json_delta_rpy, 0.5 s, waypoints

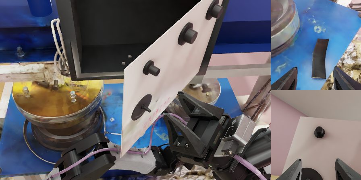R 27 -97 611, 26 65 72, 80 -56 22, 41. L 258 -276 71, 57 -64 -51, -74 -67 1, 46. Camera -248 2 970, 66 -6 -75, -5 -100 5

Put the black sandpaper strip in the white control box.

{"right": {"position": {"x": -0.1, "y": 0.0, "z": 0.1}, "grip": 0.47}, "left": {"position": {"x": -1.1, "y": -10.7, "z": -23.3}, "rotation": {"roll": 1.7, "pitch": 0.6, "yaw": 1.6}, "grip": 0.52}}
